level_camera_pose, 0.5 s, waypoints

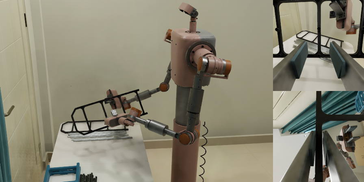R -197 764 1921, -32 -33 -89, 33 83 -44, 11. L -161 822 1759, -43 29 86, 88 -9 47, 35. Camera 1061, 0 34 94, 100 0 0
R451691730468467411533583456011 L460706690457529586588491547035

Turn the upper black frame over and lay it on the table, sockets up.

R451690729467462414537579451000 L459706692457529586588490547034
